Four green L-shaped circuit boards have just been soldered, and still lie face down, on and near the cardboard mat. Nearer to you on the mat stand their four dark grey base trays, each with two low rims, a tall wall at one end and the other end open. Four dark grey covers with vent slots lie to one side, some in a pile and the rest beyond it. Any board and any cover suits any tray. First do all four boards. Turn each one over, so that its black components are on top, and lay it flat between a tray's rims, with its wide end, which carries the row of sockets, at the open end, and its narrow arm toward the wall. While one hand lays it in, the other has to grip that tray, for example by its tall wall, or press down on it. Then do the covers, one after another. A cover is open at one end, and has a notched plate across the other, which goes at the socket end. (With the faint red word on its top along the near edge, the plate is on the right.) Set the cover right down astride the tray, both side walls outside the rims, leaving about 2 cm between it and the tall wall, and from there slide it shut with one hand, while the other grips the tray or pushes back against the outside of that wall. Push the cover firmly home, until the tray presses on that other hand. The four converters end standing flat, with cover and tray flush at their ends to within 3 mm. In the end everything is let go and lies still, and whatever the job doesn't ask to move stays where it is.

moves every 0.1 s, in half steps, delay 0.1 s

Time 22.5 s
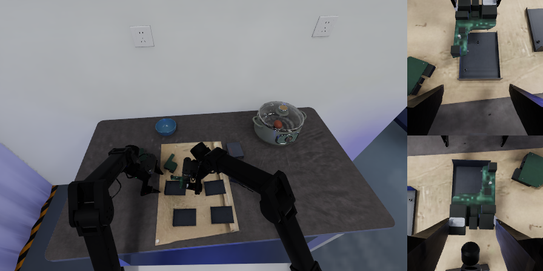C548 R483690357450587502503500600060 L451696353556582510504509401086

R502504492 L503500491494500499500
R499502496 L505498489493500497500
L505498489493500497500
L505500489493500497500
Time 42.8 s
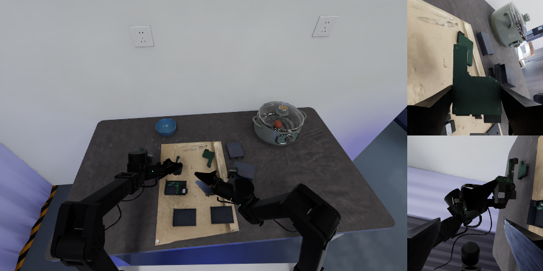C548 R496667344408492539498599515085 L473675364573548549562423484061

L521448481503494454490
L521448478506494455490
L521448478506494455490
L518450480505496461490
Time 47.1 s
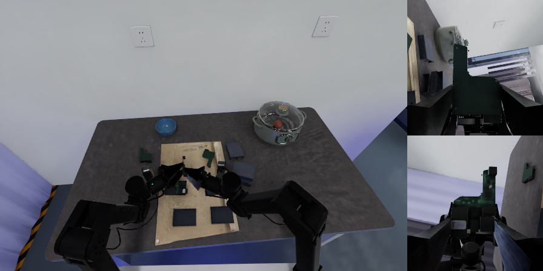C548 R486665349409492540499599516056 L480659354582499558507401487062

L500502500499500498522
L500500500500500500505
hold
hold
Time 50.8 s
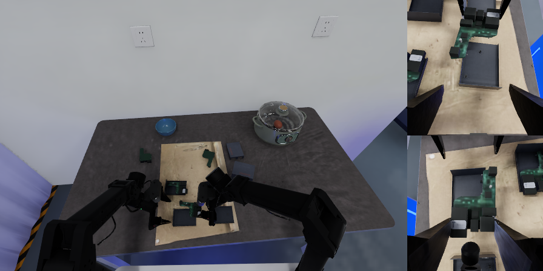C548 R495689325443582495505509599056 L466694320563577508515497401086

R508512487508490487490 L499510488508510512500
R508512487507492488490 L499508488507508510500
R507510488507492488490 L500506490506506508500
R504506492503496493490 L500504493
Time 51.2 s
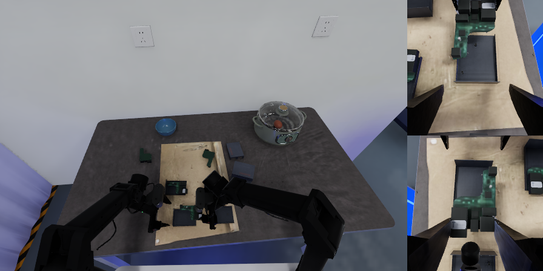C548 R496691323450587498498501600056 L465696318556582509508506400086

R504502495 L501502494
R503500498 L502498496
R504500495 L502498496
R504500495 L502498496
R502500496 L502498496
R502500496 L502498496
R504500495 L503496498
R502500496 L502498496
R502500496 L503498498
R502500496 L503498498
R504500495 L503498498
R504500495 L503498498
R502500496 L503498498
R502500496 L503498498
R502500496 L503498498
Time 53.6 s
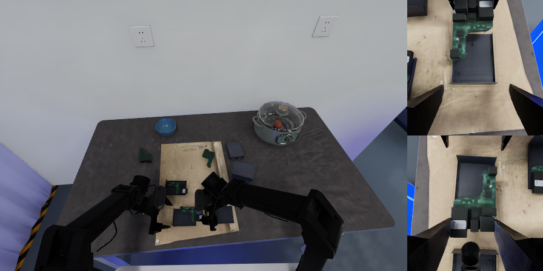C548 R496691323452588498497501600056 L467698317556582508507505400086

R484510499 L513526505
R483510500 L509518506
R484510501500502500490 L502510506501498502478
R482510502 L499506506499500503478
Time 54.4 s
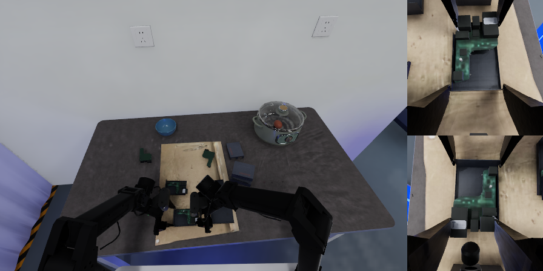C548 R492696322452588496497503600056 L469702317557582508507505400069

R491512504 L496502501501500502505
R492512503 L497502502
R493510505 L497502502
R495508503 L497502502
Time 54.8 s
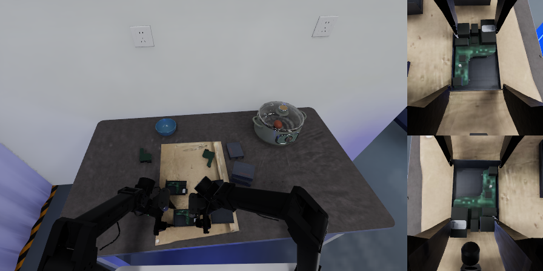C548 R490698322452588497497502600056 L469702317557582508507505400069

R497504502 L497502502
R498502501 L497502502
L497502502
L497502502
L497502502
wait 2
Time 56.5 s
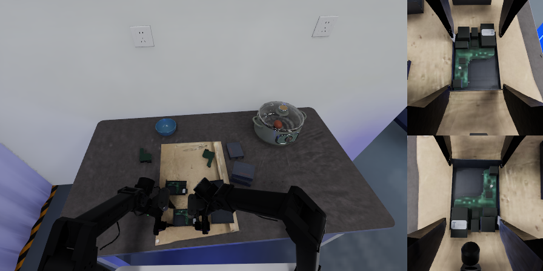C548 R489699322452588498498501600071 L469702317557582509508505400069

hold
hold
hold
R504486499 L500500500499500503519
R508470502 L500500500499500503519
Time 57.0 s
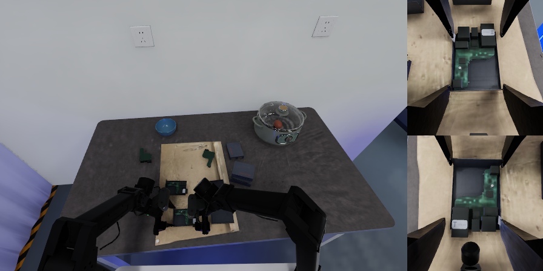C548 R490699322452588498498501600072 L468702318555583509508506400075

R513454501496502501500 L499484498501500497512
R512444504492504503500 L498468497498500494500
R508452509483510511509 L488450503498496494500
R503464515474514518509 L483440507498494494500
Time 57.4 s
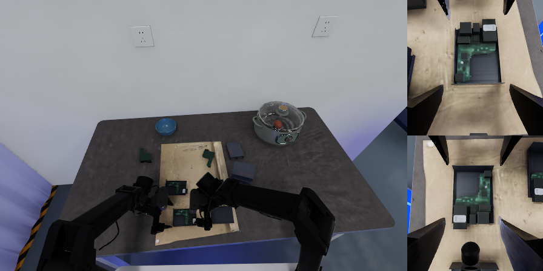C548 R492691324450587497500504600074 L466700318553584510509506401087

R501474519469518521509 L480454524498482494500
R496474519465518524505 L479474536498472497500
R495474521465518524500 L477488552496462498500
R493472522466518525500 L474492561499458498500
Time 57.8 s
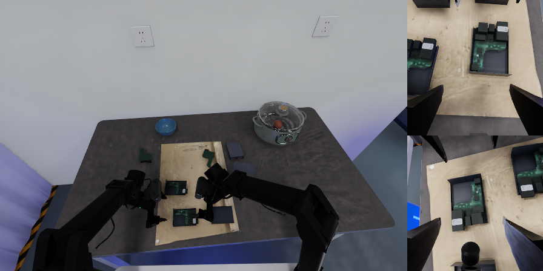C548 R494687329438578488511523597084 L461693324551585516521506402087

R491472523466520525500 L474494564499456498500
R493472524466520525500 L475494566499456498500
R494472523468518524500 L476494567499456498500
R496472522468518524500 L473494567502456499500
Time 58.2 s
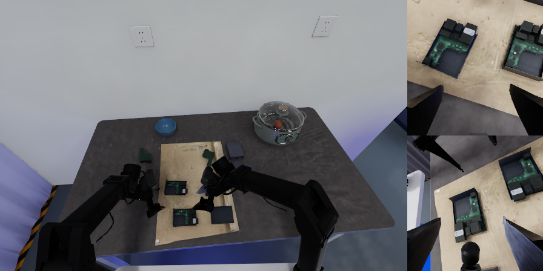C548 R494683334425564483518544588084 L455693335542586528546506411087

R496474522466518525500 L473494567502456499500
R494474523466518525500 L473494567502456499500
R495474525466520525500 L473494567501456497500
R495474525468520524500 L471494568501454497500
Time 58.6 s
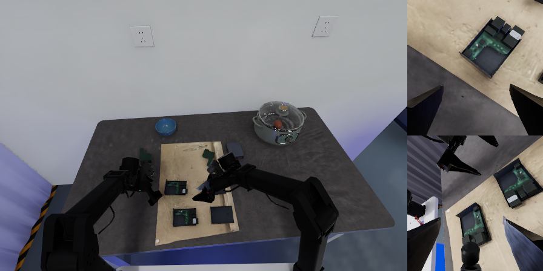C548 R495680340413546482520566572084 L448694349528588539571508430087

R496472527468518524500 L471494568502454499500
R495472528468518524500 L471494568502456499500
R498472528468520524500 L471494568502456499500
R498472528468520524500 L471494568502456499500
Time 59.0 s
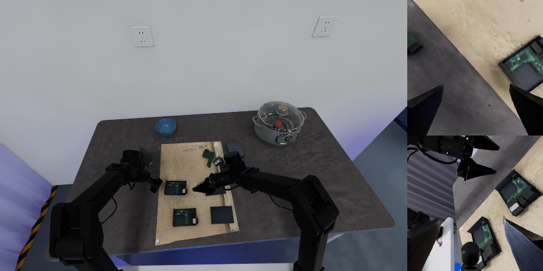C548 R495677344405529486517582554084 L442694362514589544587510452087

R497470531468520524500 L472494565502456499500
R497470531468520524500 L472496565502456499500
R497470531468520524500 L471498564500456500500
R497472531469520526500 L472498562500456500500
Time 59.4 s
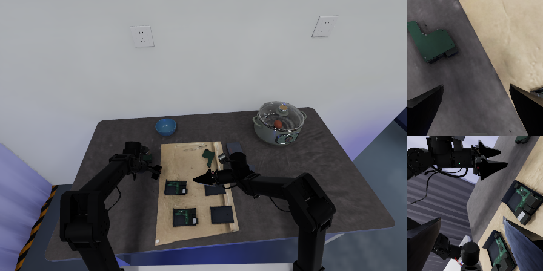C548 R495675348401515493511592536084 L436693373500589546596513474087

R498472533469522526500 L473498560500456500500
R500472532470522523500 L475500556502458499500
R501478523480516516500 L486502536501472497500
R501482519483514514500 L490502531501476497500
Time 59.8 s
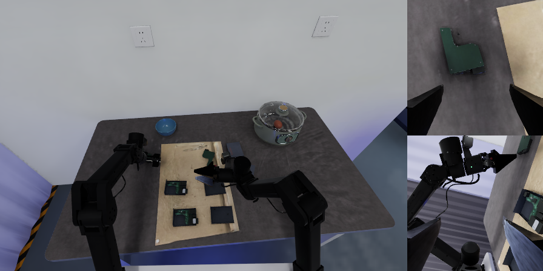C548 R495672353400500504501598518084 L430694384486588544599516499087

R501486519483512514500 L493498532501478497500
R499486520485512513500 L491500530502478499500
R499488516485510510500 L494502523501482497500
R500492510492508506500 L499502516501490497500
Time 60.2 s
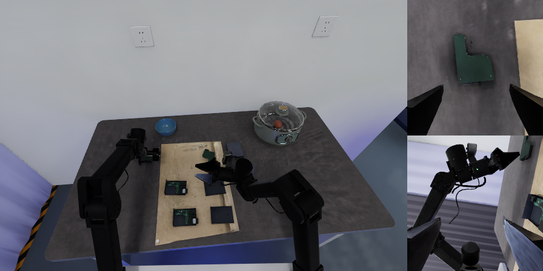C548 R495670355401493511494600507084 L427693390479588542598517513087

R500492510491508508500 L501502512501492497500
R500492514488510511500 L502500513502492496500
R500490517486512512500 L500502514502492496500
R499490516485512510500 L500502514501492497500
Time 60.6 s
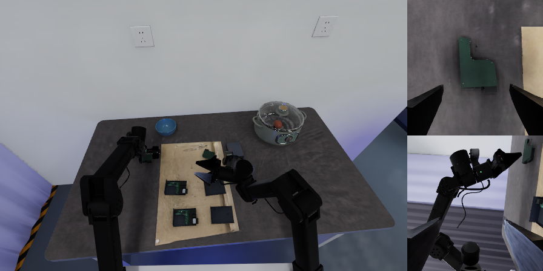C548 R495669357402489516489599501084 L426693392477588541597518518087

R499492513487510509500 L502502511
R499492513488508508500 L503502505
R501496509493506505500 L507502503
R501498504 L506502505
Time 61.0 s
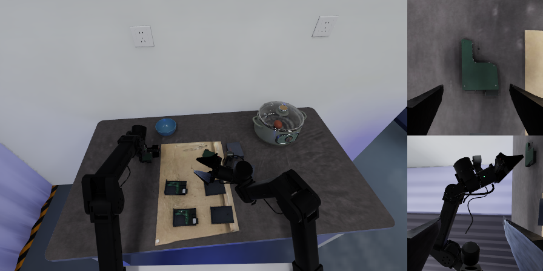C548 R495667358404486522484598494084 L425693393475589539596518520087

L506502505
L506502505
L506502505
L506502505
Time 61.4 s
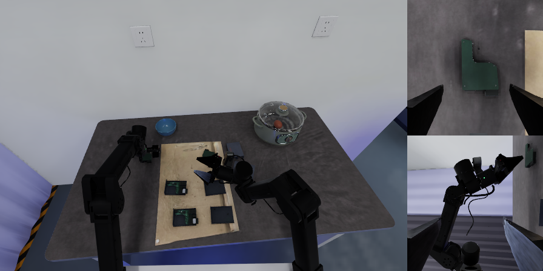C548 R495667359404485523483598493084 L425693393475589539596518520087

L506502505
L505500504
L505500504
L505498504
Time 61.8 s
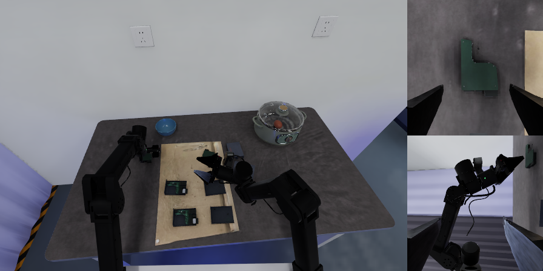C548 R495667359404485523483598493084 L426694393476589539596517521087

L504498502
L504500502
hold
hold
L504500502
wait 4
L501508504
L498518508
L497528514
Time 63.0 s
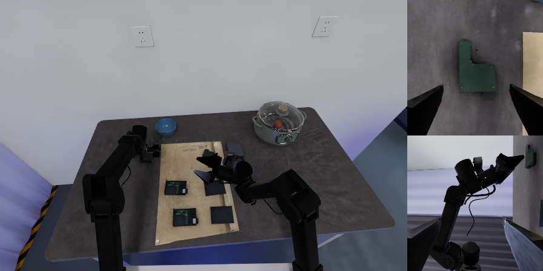C548 R495667359404485523483598493084 L426695394476589540596517521087

L495530518
L494526516
L495514511
L496510508
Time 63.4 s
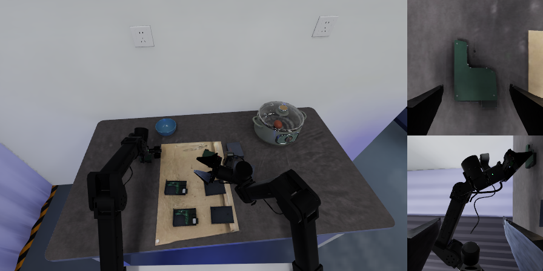C548 R495667359404485523483598493084 L426700396476589539596516521087

L495508511
L494512509
L496514508
L496510508
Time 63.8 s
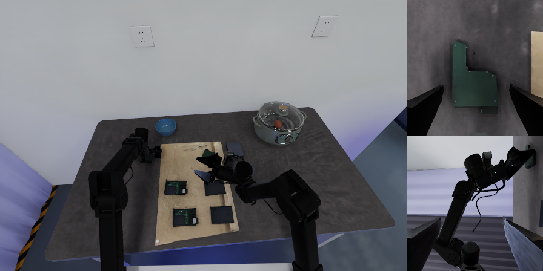C548 R495667359404485523483598493084 L426703398476589540596516521087

L496508508
L496508508
L496506505502500499460
L497502502502500499460
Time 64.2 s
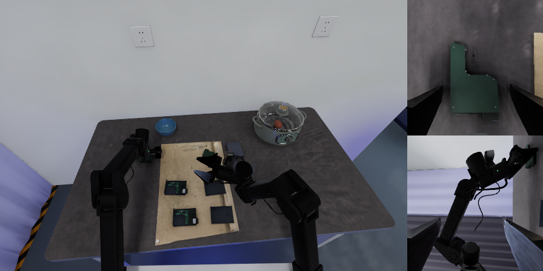C548 R495667359404485523483598493085 L426704399477589540596516521080

L497500499500500500460
L497500499501502502460
L497500499501502502460
L497498499500500500460
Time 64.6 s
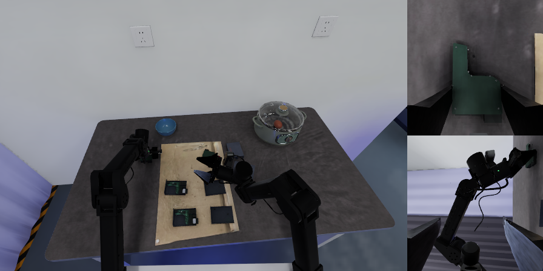C548 R495667359404485523483598493085 L425705399477588541596515521061

hold
hold
hold
hold
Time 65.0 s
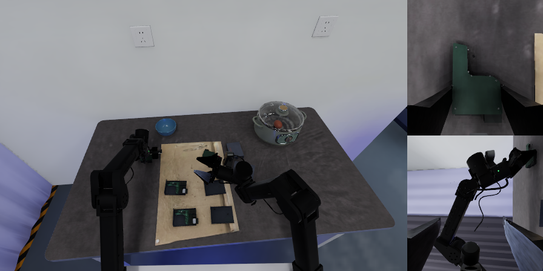C548 R495667359404485523483598493085 L425705399477588541596515521061

L498478497
L501458494
L514440488502500492490
L528430484506500484490
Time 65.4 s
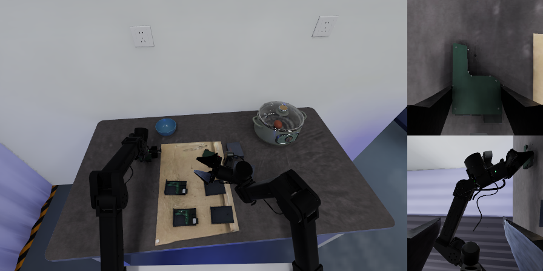C548 R495667359404485523483598493085 L425701398477589540597515521061

L545444477509498470490
L555460470510498462490
L560468471512498458490
L558462475514496457490
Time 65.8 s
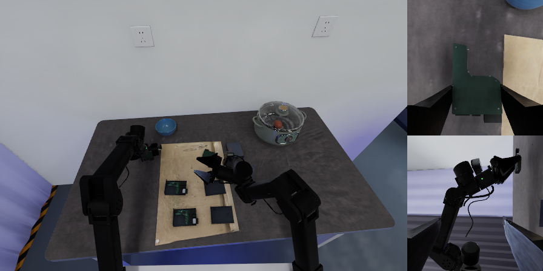C548 R495667359404485523483598493085 L434691392497590544597493522061

L556458479515496458490
L557458478515496458490
L557460478515496458490
L560458478514496457490
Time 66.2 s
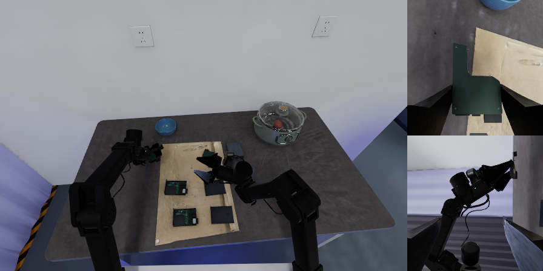C548 R495667359404485523483598493085 L444685386518585550591466524061

L560456478514498457490
L559454477515498458490
L557454478515498458490
L557452478517498457490
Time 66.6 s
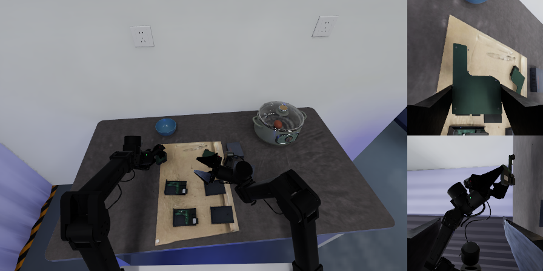C548 R495667359404485523483598493085 L453679381536575555580445524061

L557452478517496457490
L559450477516496455490
L557450478516498455490
L556450476517498457490
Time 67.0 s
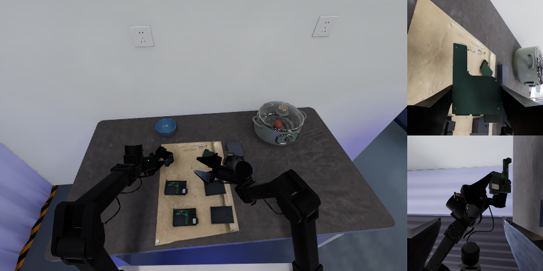C548 R495667359404485523483598493085 L462673375552559561561424521061

L554450476516498460490
L547450480514496464490
L534458486512498472490
L527464489510498476490
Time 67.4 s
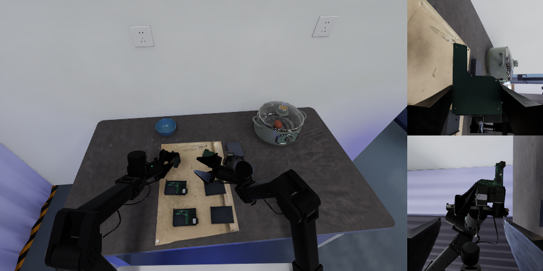C548 R495667359404485523483598493085 L472667370564540566540410517061

L524470489510498479490
L521472488509498482490
L516472492510498486490
L513474494509498489490
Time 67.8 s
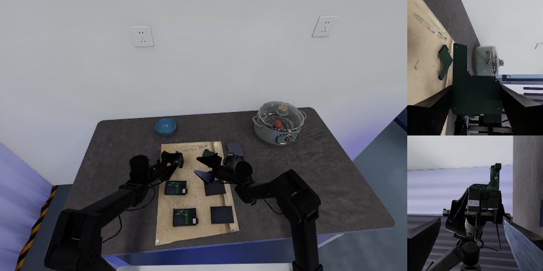C548 R495667359404485523483598493085 L475664368567532567530406515061

L511478495508498490490
L511482495506498491490
L511480495506498491490
L510480493508498490490
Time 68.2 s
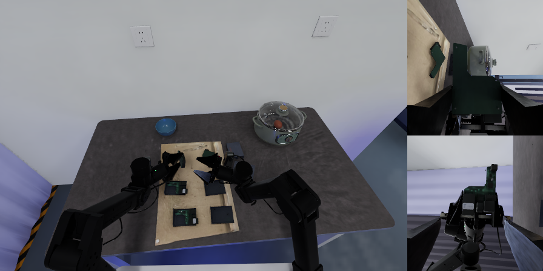C548 R495667359404485523483598493085 L477663367568527568524404513061

L505484497508500494490
L502486499506500498490
L500488500
L500490500
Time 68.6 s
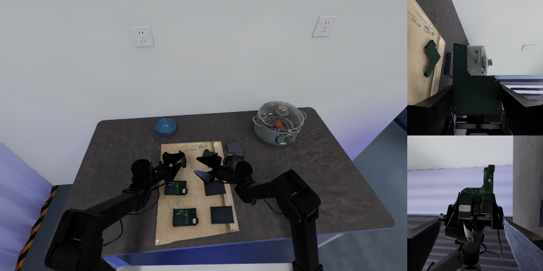C548 R495667359404485523483598493085 L478661366569524569521403512061

L499492498
L499492498
L499492498
L501492497
L501492497
L499492498
L500492500
L500492500
L499492498
L499490498
L499490498
L499492498
L499492498
L502492499
L500490500
L499492498
L499490498
L501492497
L501492497
L499492498
L500490500
R489500502 L502490499
R480498506 L499492498
R464498510 L499492498
R456498513498502501500 L500490500
R456500513 L500492500
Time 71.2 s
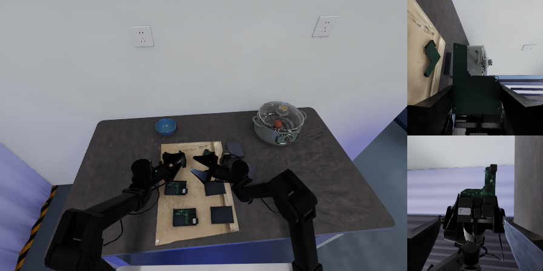C548 R491666360404484523483598494085 L478661367569524569521403512061

R460500513 L501492497
R473500511 L499492498
R483502507 L499492498
R492502506499502498460 L501490497
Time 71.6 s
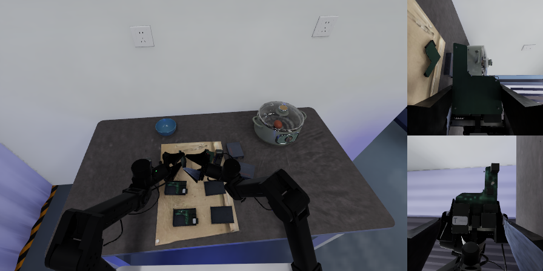C548 R484666361404484524482598493085 L478661367569524569521403512061

R498502504499502498460 L500492500
R499502503499500498460 L500492500
R499500503500500500460 L499492498
R499500503500500500460 L501494497
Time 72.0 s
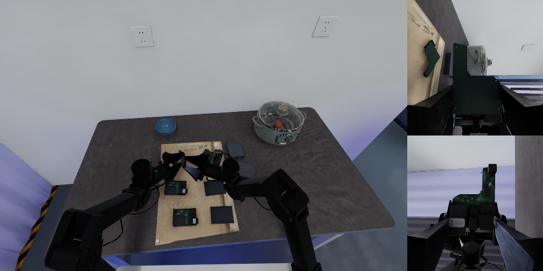C548 R483667361404485524483598493060 L478661367569523569521403512061

R499498503500500500460 L499494498
L499492498503500501526
L499492498503500501526
L499494498503500501522
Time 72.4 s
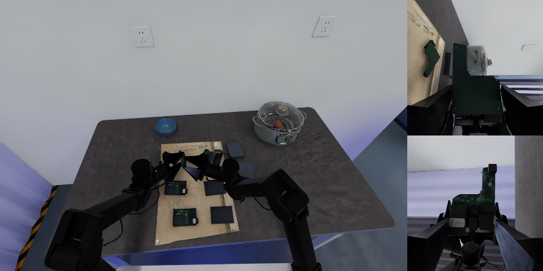C548 R483667361404485524483598492060 L478661367569523569521403512073

L499494498503500501505
L500492500
L500492500
L499494498
